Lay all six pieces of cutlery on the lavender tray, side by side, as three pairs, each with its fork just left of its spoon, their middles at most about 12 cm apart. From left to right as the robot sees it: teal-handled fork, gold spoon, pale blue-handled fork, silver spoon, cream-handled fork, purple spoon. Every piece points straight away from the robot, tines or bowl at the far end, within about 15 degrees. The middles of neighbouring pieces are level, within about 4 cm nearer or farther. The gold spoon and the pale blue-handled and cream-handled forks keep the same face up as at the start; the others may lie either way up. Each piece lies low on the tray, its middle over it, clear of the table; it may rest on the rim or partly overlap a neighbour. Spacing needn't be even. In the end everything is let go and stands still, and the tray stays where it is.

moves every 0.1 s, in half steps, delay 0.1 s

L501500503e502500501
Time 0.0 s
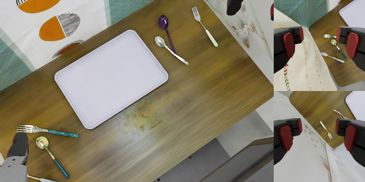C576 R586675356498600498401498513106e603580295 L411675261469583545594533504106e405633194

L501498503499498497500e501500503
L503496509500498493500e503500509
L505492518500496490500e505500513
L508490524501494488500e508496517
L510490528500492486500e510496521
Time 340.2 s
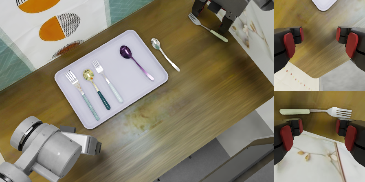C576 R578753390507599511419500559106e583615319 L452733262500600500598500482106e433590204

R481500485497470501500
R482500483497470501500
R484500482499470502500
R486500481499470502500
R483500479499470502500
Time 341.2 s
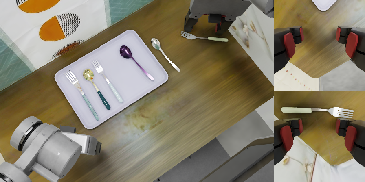C576 R570753380501600509400500507106e583609313 L452733262500600500598500482106e433590204

R494500477499470502500
R495498475498470499500
R495498475498470499500
R501500474498478499500
R504500473497488501500
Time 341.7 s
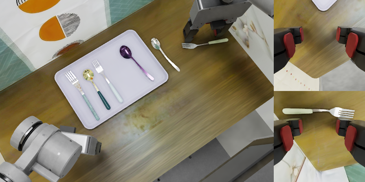C576 R569753373499600507402500480106e584605311 L452733262500600500598500482106e433590204

R504500481499494502500
R505500479
R504498476498500499500
R504498476
R507500476
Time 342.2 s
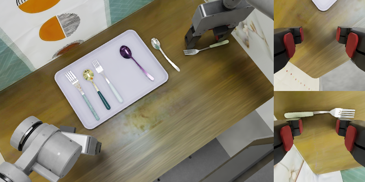C576 R570753367498600506403500476106e584602308 L452733262500600500598500482106e433590204

R506500473
R504500476498500499500
R505500475
R507500476
R507500476497500501500e509486497
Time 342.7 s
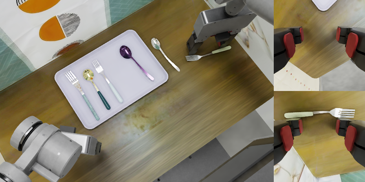C576 R572753361499600505403500476106e584600304 L452733262500600500598500482106e433590204

R502500487e511488505
R503500488
R505498486
R504498483
R503500485
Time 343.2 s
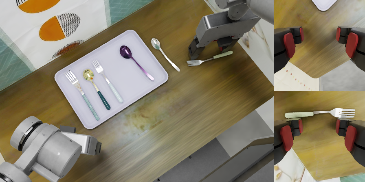C576 R573753356499600503403500476106e585598302 L452733262500600500598500482106e433590204

R502500487
R502500489498500499500
R502500489
R503500488
R501500491e508490503
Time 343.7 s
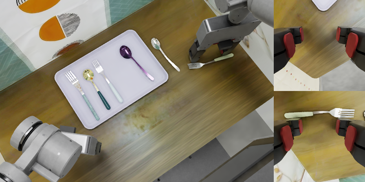C576 R574753353499600503403500476106e585597301 L452733262500600500598500482106e433590204

R501500491e509492504
R502500494
R502500494
R501500496
R501500496
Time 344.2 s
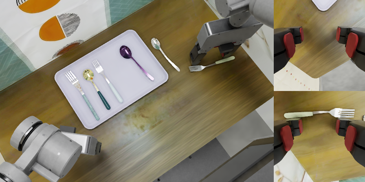C576 R574753350499600503403500476106e586595300 L452733262500600500598500482106e433590204

R501500496
R501500496
R501498498
R501498496
R501500496
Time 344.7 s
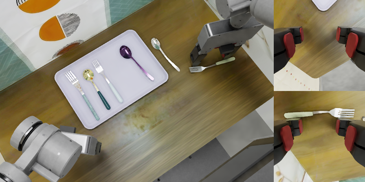C576 R575753350499600503403500476106e586595299 L452733262500600500598500482106e433590204

R501500496
R501500496497500501500
R501500496
R501500496
R501500496
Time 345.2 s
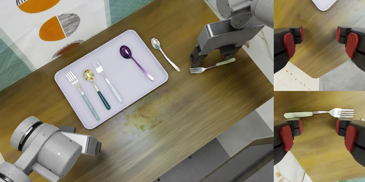C576 R575753348499600502403500476106e587595299 L452733262500600500598500482106e433590204

hold
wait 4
R497500501
R495500504
R487500501
R478500497
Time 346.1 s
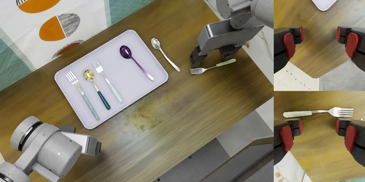C576 R574753348499600502403499476106e586595299 L452733262500600500598500482106e433590204

R488500489
R498500484
R505500482498502499500
R506500480498506499500
R507500478498518499500
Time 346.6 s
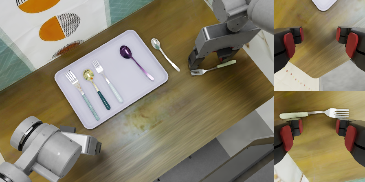C576 R572753345499600501403500477106e586595297 L452733262500600500598500482106e433590204

R510500475498528499500
R509500477497530501500e509488494
R509500477499532502500e511486498
R507500476500532500500
R504498476498530499500
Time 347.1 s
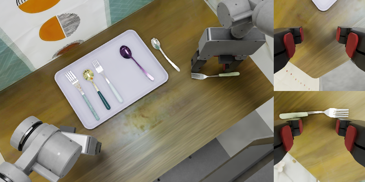C576 R575753338500600499400500503106e586593294 L452733262500600500598500482106e433590204

R502498475497530501500e508490496
R502500475499532502500e513486499
R500500476499532502500
R499500477498530499500
R498500474498530499500
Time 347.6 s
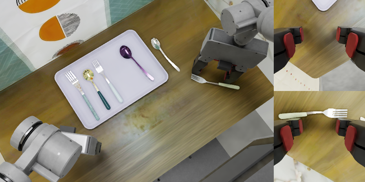C576 R575753332499600498405499531106e588591291 L452733262500600500598500482106e433590204

R496500473499530502500e514486497
R495498475499532502500e518482505
R493498478499532502500
R490498479499530502500
R490500476497530501500
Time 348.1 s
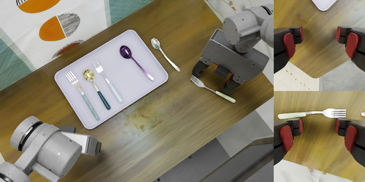C576 R574753325497600497418499557106e589589289 L452733262500600500598500482106e433590204

R490500476497532501500e510490500
R489500478499532502500e517484504
R485498480501530503500
R485498480499530502500
R482500480498526503500e507494497
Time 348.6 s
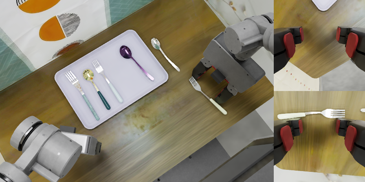C576 R571752319495600497438500578106e590587286 L452733262500600500598500482106e433590204

R479500481498522503500e511490505
R482500483499518502500
R482500483499516502500
R480500484499518502500e507494497
R479500481499518502500e509492501
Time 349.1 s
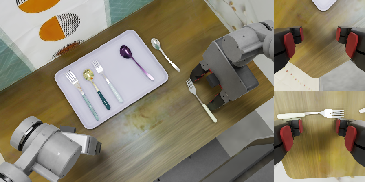C576 R567753314492600496454500589106e591586284 L452733262500600500598500482106e433590204

R478498483499510504500
R479498485
R479500488498500503500
R487500491e504498512
R488500492
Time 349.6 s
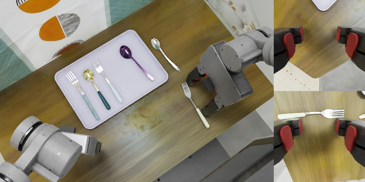C576 R562752310490599496460500591106e592585284 L452733262500600500598500482106e433590204

R486500493
R485500490501500503500
R487500491e505496511
R488500492499500502500e505496513
R488500492
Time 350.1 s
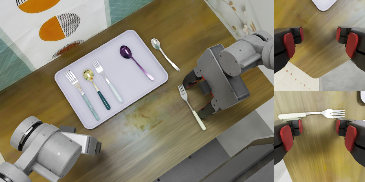C576 R558752307488599495460500591106e593584284 L452733262500600500598500482106e433590204

R489500495499500502500
R489500495
R492500494
R493500495499500502500
R493500495
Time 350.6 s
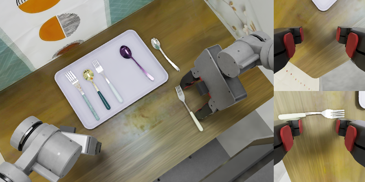C576 R556752306487599495460500591106e593585285 L452733262500600500598500482106e433590204

R493500495
R495500497
R494498498
R495498497499500502500
R497500498
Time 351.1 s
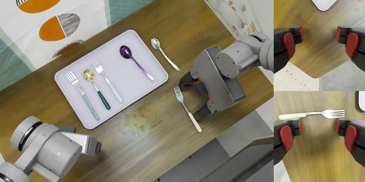C576 R554752305486599494460500591106e592585285 L452733262500600500598500482106e433590204

R497500498
R496500499
R495500497
R495500497
R495500497
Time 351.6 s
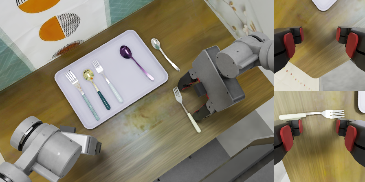C576 R553752305486599494460500591106e593585285 L452733262500600500598500482106e433590204

R495500497501500503500
R497500498e504498508
R497500498
R497500498
hold
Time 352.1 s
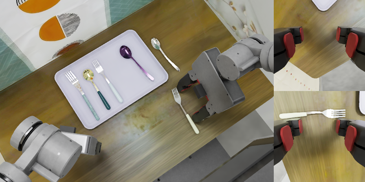C576 R553752304485599494459500591106e593584285 L452733262500600500598500482106e433590204

hold
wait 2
R505488503
R512476508
R509460511
R508448510
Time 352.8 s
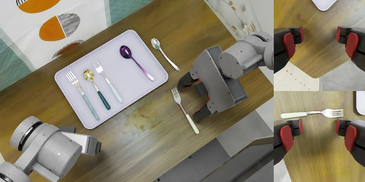C576 R554749305484599494459499591106e595583285 L452733262500600500598500482106e433590204

R494458515502490501500
R485474519502482504500
R471480529505466506500
R459480535507454507500e490508518
R453480541509446508500e485514519
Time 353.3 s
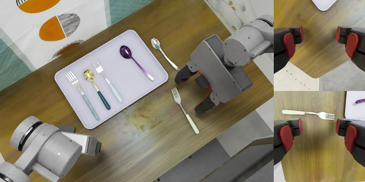C576 R550740310483598493443495582106e599580286 L452733262500600500598500482106e433590204

R453484541509446508500
R453488541509444508500
R451490544509444508500
R451494544509444508500e475528534
R454496543509444508500e468532526
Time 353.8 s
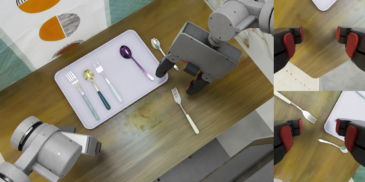C576 R536736322478597492411484542106e597583296 L452733262500600500598500482106e433590204

R453500541507446507500
R454504539507446507500
R454508539509444508500
R455510542509444508500e469550535
R454512543509444508500e463560533
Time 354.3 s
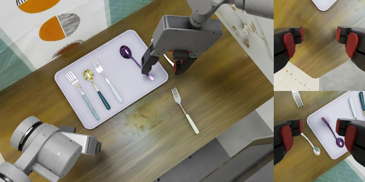C576 R523736333476596488404475491106e591593307 L452733262500600500598500482106e433590204

R453516541509446508500
R459518532505452506500
R466520528505458506500
R478520521504470505500
R485516514503480502500e478546504
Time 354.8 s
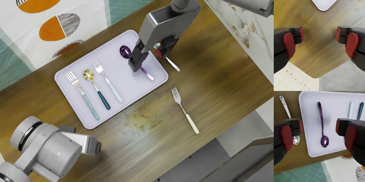C576 R512740342475595484419470449106e584608316 L452733262500600500598500482106e433590204

R494508505502492501500e483526496
R498504496
hold
hold
hold
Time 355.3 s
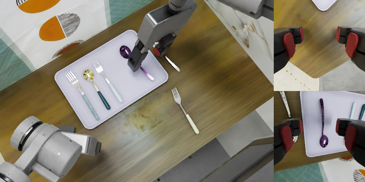C576 R511742344475595483422470444106e582612316 L452733262500600500598500482106e433590204

hold
R503502502503500502500
R508506506508502506500
R504512505507502505500
R498516503e486506481
R497520501e484516484
R498516496
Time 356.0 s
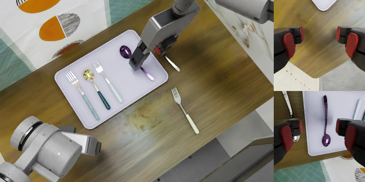C576 R512745345473595488423471444106e582609313 L452733262500600500598500482106e433590204

R499514497
R500514500
R500512500
R500508500
R503504502
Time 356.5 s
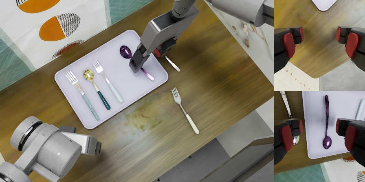C576 R512748345473595487423470444106e581611313 L452733262500600500598500482106e433590204

R505502503
R511500505
R516500508
R518500512
R517500511
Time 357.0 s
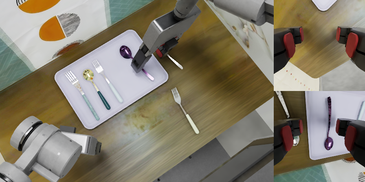C576 R514749345473595487423470444106e581610313 L452733262500600500598500482106e433590204

R516500508e499498497
R511500505e499500494
R508500503
R509500504
R510500507
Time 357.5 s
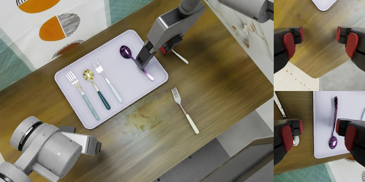C576 R518749348473595488423471443106e582610314 L452733262500600500598500482106e433590204

R508500506
R507500505
R508500503
R508500503
R507500505
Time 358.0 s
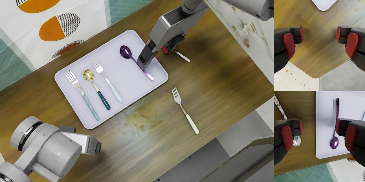C576 R520749349473595487423470444106e583609315 L452733262500600500598500482106e433590204

R507500505
R507500505
R505500503
R503500502
R504500501
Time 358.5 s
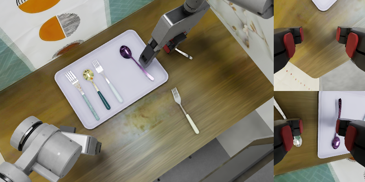C576 R521749350473595487423470444106e583609315 L452733262500600500598500482106e433590204

R506500502
R503500502
R502500504
R503500502
R505500503
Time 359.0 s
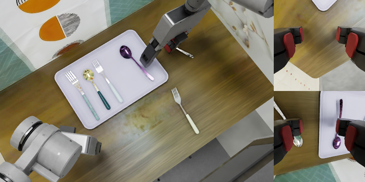C576 R522748350473595487423470444106e584608316 L452733262500600500598500482106e433590204

R505500503
R503500502
R503500502
hold
hold
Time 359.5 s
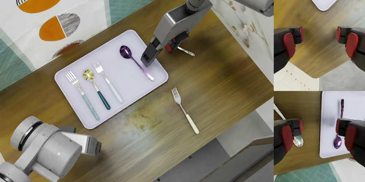C576 R523748351473595487423470444106e584608316 L452733262500600500598500482106e433590204

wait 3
R508500491
R515500481
R515500481
R517500482
R521500483
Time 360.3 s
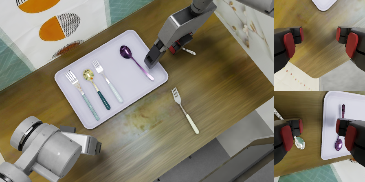C576 R527749349473595487423471444106e585605314 L452733262500600500598500482106e433590204

R523500484
R521500483
R521500483
R521500483
R521498483
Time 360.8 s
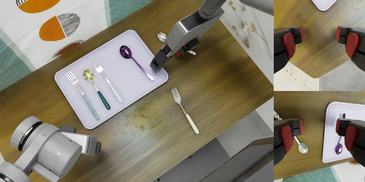C576 R532749345473596488423471443106e587600312 L452733262500600500598500482106e433590204

R521498483
R514500490e515486503
R511500505e514492515
R515500520
R515500520
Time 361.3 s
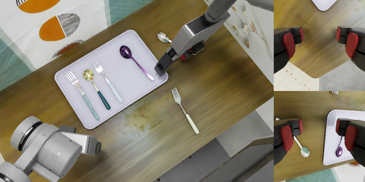C576 R537748342473595487423470444106e590597312 L452733262500600500598500482106e433590204

R514500519
R514500522
R513500523
R513500523
R509500526
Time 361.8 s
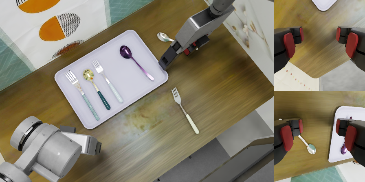C576 R540748348473595487423471444106e592598316 L452733262500600500598500482106e433590204

R509502526
R508502524
R506500526e494514508
R505500525e494514505
R502500526
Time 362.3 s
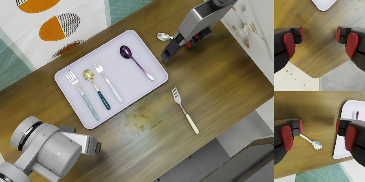C576 R543748356473595488423471444106e593600320 L452733262500600500598500482106e433590204

R502500526
R500500522
R500502524
R498502525
R497500515
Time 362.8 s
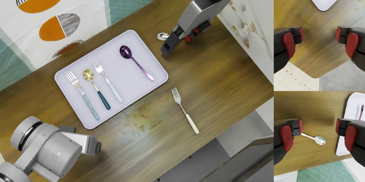C576 R542748362473595487423471443106e593604324 L452733262500600500598500482106e433590204

R498500511e491512499
R498500513e490514500
R501490506
R505478493
R503466495
